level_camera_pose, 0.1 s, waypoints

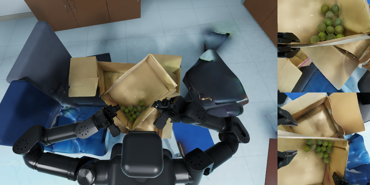R 104 897 311, -38 89 24, -74 -45 50, 59. L -167 964 338, 15 82 55, -86 38 -35, 13. Camera 1370, 0 90 43, 100 0 0
R526724328462589524426455550059 L458741335515582555414538465013

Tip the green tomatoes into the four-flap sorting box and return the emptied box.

R524728328462590520427458553058 L458741334515582555414538466000
